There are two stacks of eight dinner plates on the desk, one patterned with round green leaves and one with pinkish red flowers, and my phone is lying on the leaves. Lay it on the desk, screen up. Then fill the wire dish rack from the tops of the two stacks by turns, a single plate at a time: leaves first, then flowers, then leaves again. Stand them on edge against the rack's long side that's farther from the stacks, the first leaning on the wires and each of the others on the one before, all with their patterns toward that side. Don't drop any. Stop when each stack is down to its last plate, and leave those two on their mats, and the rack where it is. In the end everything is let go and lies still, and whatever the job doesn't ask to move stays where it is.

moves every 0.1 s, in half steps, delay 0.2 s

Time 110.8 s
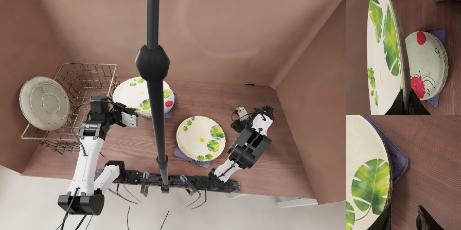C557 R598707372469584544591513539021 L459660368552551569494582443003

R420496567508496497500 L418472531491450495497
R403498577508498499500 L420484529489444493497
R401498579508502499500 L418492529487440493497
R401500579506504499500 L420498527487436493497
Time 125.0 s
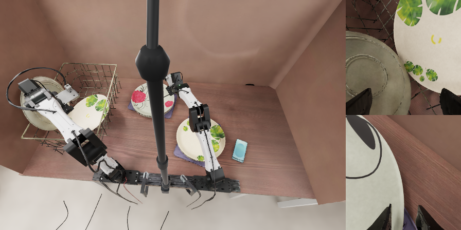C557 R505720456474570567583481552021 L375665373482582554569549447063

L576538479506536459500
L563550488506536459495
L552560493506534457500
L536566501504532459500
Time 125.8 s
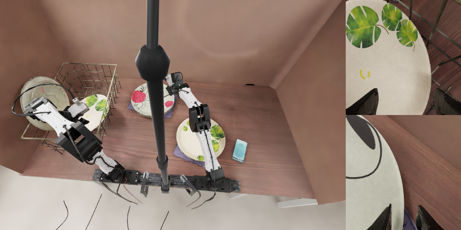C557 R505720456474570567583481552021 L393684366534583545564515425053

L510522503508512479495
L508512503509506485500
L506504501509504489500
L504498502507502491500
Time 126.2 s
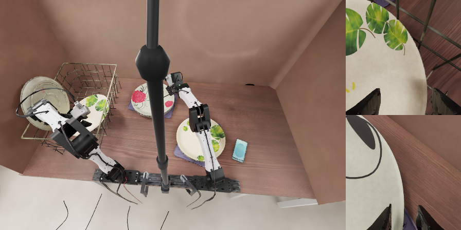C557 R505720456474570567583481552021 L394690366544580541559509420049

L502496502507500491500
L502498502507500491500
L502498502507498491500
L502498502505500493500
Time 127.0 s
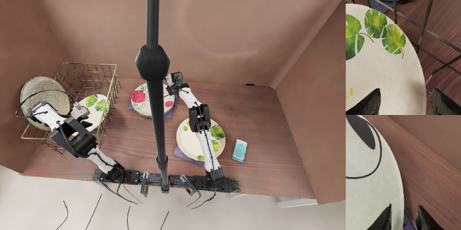C557 R505720456474570567583481552021 L395690366548576544559509420049

hold
L504514500
L508528499
L510538499500500498500
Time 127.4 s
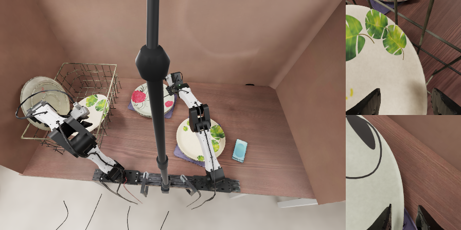C557 R505720456474570567583481552020 L395690366549575544559509420049

L512536501
L510530505
L509528505
L507524505
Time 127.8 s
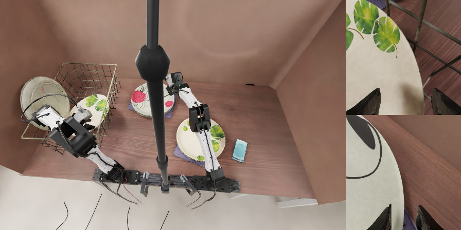C557 R505720456474570567583481552020 L397697366550575543559507419049

L507522505
L507520507
L507518507
L509516507
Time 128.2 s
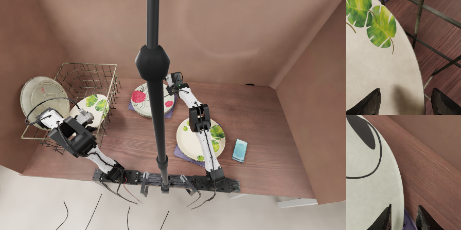C557 R505720456474570567583481552020 L397702366550575544559508420049

L509516509
L509516509
L509516509
L509512509
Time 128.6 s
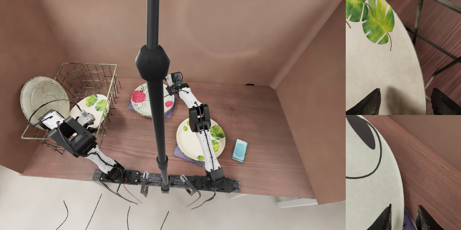C557 R505720456474570567583481552020 L397705366549575544559508420049

L507508509
L507504507
L507504507
L507504507
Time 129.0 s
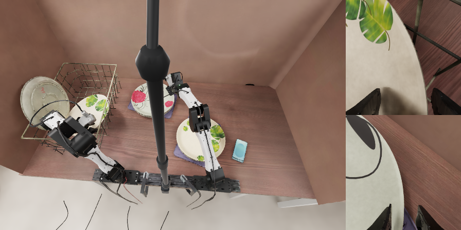C557 R505720456474570567583481552020 L398706366549575544559508420049

L505502508
L505502506
L502502504
hold
hold
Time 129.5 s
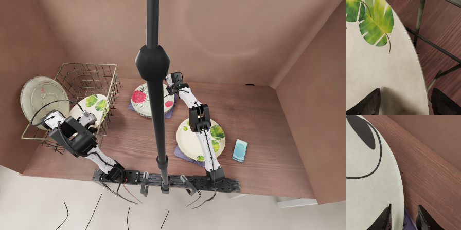C557 R505720456474570567583481552020 L398706367549575544559508420049

hold
hold
L500502502500500500495
L500504502498500500495
L500502502498500498490
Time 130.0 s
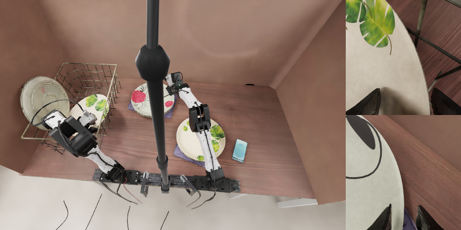C557 R505720456474570567583481552020 L398706367549575544559508420047

L500502500498500500490
L498502500500500500490
L498502498498500500492
L498502498498500500494
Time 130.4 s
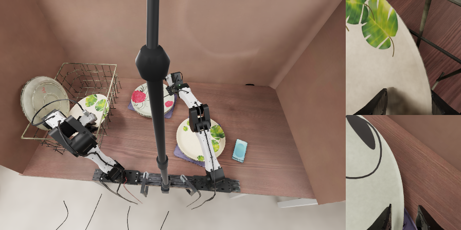C557 R505720456474570567583481552020 L398707368550575545560508420035

hold
L498504498
L498504498
L498504498
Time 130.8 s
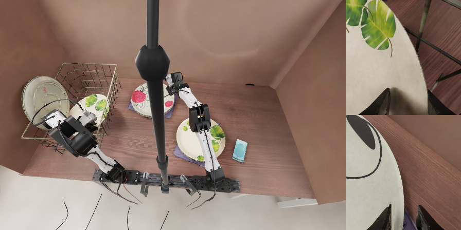C557 R505720456474570567583481552020 L399706368550574545560508420030

L496498496498500502495
L496490496498500502505
L496482498
L494474499
L494464501
L492456505504500504500
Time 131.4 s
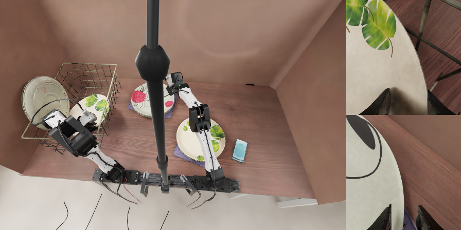C557 R505720456474570567583481552020 L398706368550575544560507420030

L491450511511498507500
L489446511515498509505
L487434513519496512500
L485424517521496514500
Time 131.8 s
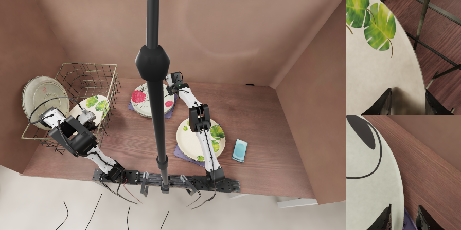C557 R505720456474570567583481552020 L398703367550575542560505420027

L482416520526494518505
L478410522528494518505
L476406524530494517500
L476406526530494517505
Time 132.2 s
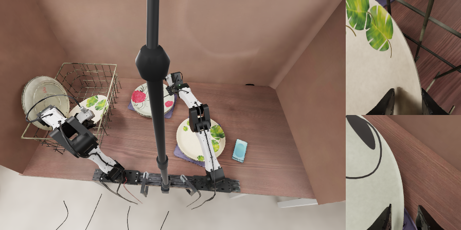C557 R505720456474570567583481552020 L397698368548576545560509420022

L478408526530494517500
L478408526530492517505
L478410526530492517505
L480412526528494516500
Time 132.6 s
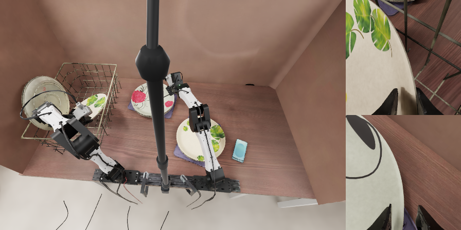C557 R505720456474570567583481552020 L395691371543575550560517422016

L480416526528494516505
L482420524528496516500
L484426522526496516505
L486428521526496516500
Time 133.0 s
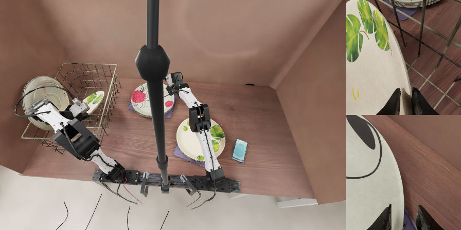C557 R505720456474570567583481552020 L393685373539573556562524425011

L487426517524498516505
L491426513519498514500
L495434509517500513505
L499444506515500511500
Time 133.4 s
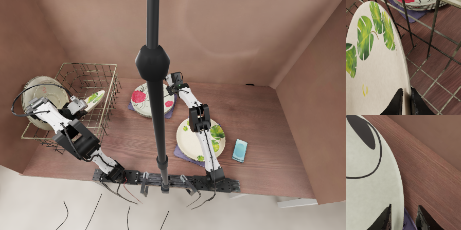C557 R505720456474570567583481552020 L391681375536572559563528427007

L500452504515500509505
L502454504515500509500
L502454504515500509500
L502456504515502509500
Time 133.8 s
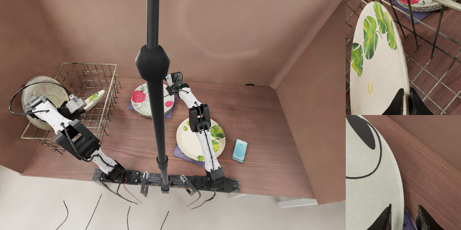C557 R505720456474570567583481552020 L390679376535572560563530428006

L502458502513502509500
L504468502510502505500
L504482500506500501505
L502494500
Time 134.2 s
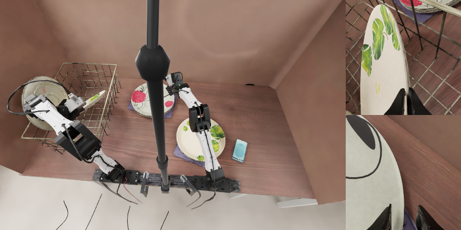C557 R505720456474570567583481552020 L390675376532570563561536429004

hold
hold
L506494503502496498490
L510492505502492496497
L519486506499484492498
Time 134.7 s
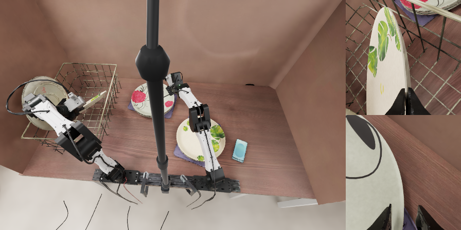C557 R505720456474570567583481552020 L390674377532570564561537430003

L525486512499478490498
L533484513497474488498
L535486513495470486498
L533490511493466485498
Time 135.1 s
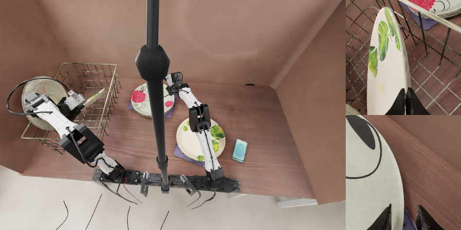C557 R505720456474570567583481552020 L392670378528568568566537435003

L529492511491464485498
L525496510488464483498
L523496510489462485498
L519498510491462485498
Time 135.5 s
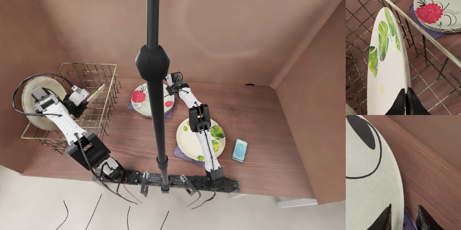C557 R505720456474570567583481552020 L399665380522566571576534445003

L519496510491462487498
L517496511489460487498
L515498513489460489498
L511498511489458491498
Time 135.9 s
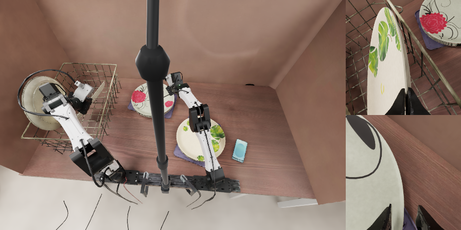C557 R505720456474570567583481552020 L404662382517566573586527456003

L507500511489458491498
L505502512487458493498
L501502514488460495498
L497500516488462499498
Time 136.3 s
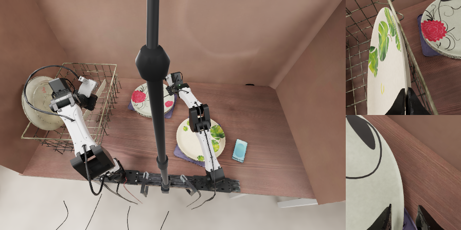C557 R505720456474570567583481552020 L410659384511568573593519468003

L493496517488464503498
L492494519486466505498
L490498521485468507498
L486508523483472508498
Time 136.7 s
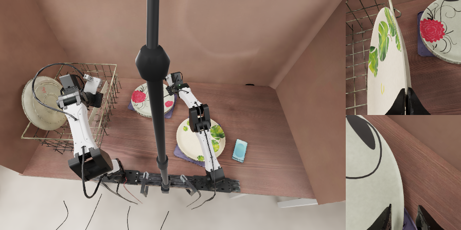C557 R505720456474570567583481552020 L415660386506572569597512479003

L484516524483474508498
L482514524485476509498
L482510522487478511498
L482510518487480511498
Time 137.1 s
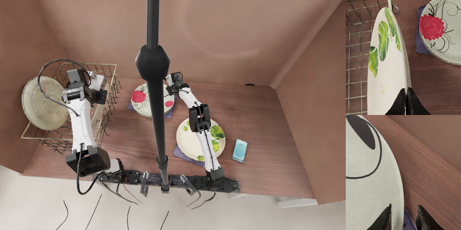C557 R505720456474570567583481552020 L418660388503577563598509485003

L479512516489482511498
L477510514493486511498
L477510512495488510498
L477510512495488510498
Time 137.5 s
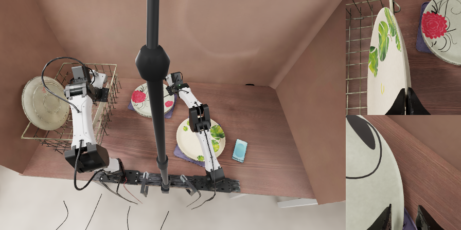C557 R505720456474570567583481552020 L419660389500580560599509489003

L479510512495490509498
L479510512495490509498
L479508510495490509498
L482508506497492508498
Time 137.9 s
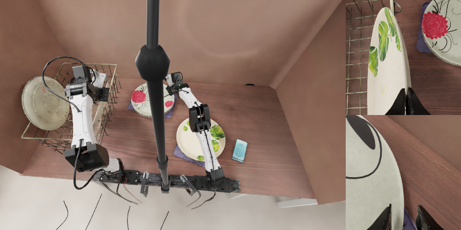C557 R505720456474570567583481552020 L419660390499580560599509490003

L486506501497494506498
L490504499498496504498
L492504499
L494504497
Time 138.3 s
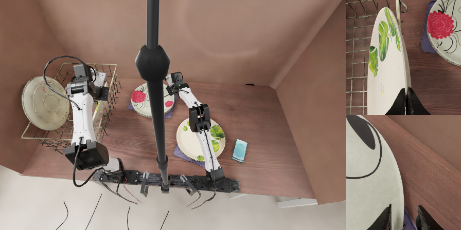C557 R505720456474570567583481552020 L418661391495581559599511492003

hold
hold
L504502500
L504502500
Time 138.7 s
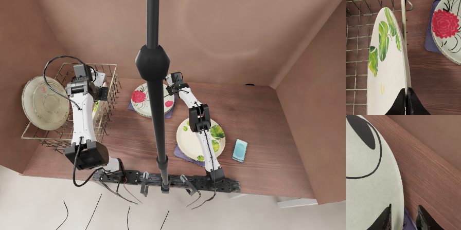C557 R505720456474570567583481552020 L416661391493581558599513495003

L504502500
L504502500
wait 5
L504510502500502504498
L506516503499500508498
L506524501499500512498
L506524499497498514498
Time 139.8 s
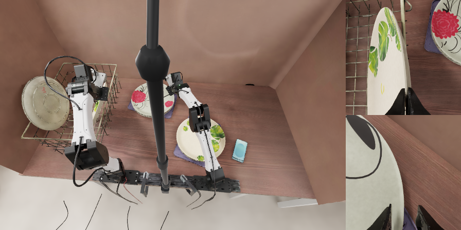C557 R505720456474570567583481552020 L417662392493581559599514493003

L502530502497496516498
L499534506498496518498
L492530505495496514498
L488526503493498513498
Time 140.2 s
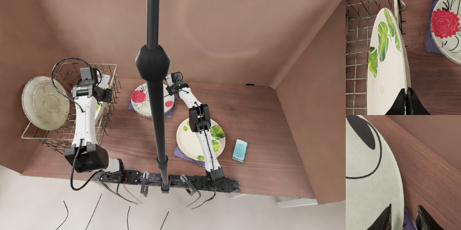C557 R505720456474570567583481552020 L420664392490579560598518493003

L490526503491498511514
L492526503491498511512
L494524499491498509508
L496520500493498507500
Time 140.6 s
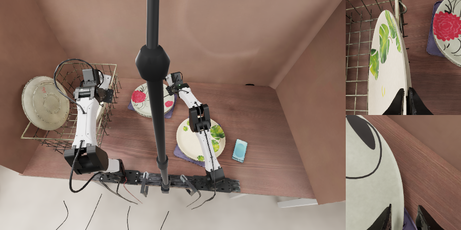C557 R505720456474570567583481552020 L420665392487578561598521494010

L496524502492498505500
L494528503494498505500
L494534501494498503500
L494534499492498503500
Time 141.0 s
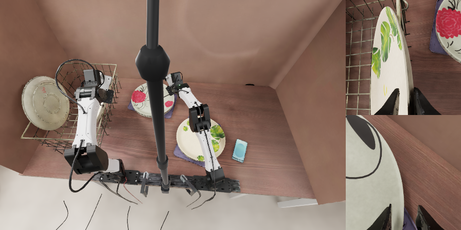C557 R505720456474570567583481552020 L419666393485578561597523494014

L492530499494498503500
L492526499
L492522497494498503500
L493514495
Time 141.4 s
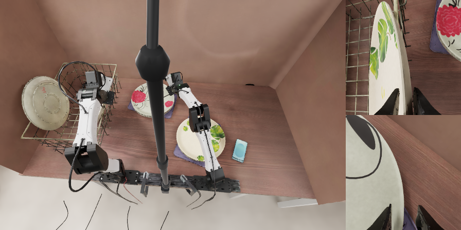C557 R505720456474570567583481552020 L419670393486579560597523493014

L492508497496496502486
L490508497496496502486
L492508497496498500495
L492508497496498500495
